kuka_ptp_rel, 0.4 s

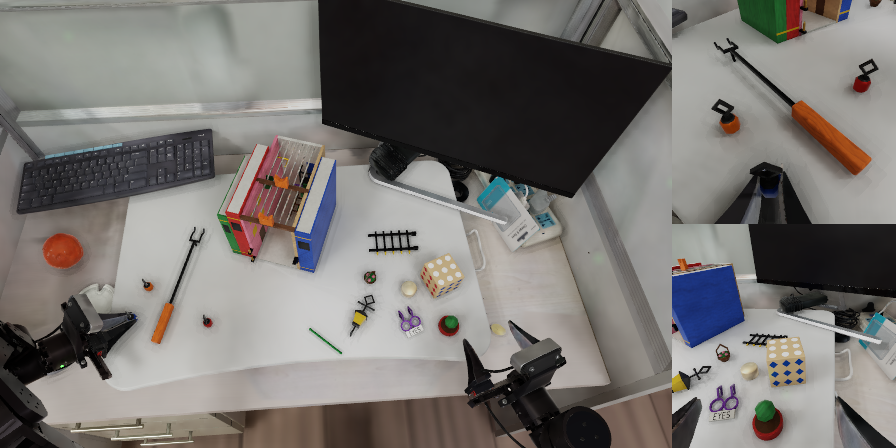R joints 2 2 1 -3 -17 4, 235 -240 110, 94 34 -10, 33 -94 -11, 87. L joints 46 115 65 -56 66 109, 321 402 16, 55 -73 -41, -79 -61 1, 15. Camera 38 24 851, 49 -2 -87, -4 -100 0

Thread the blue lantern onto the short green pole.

L: PTP_REL {A1 0.00, A2 -0.23, A3 -0.44, A4 0.65, A5 -0.06, A6 -0.14}
L: GRIP(39.1)
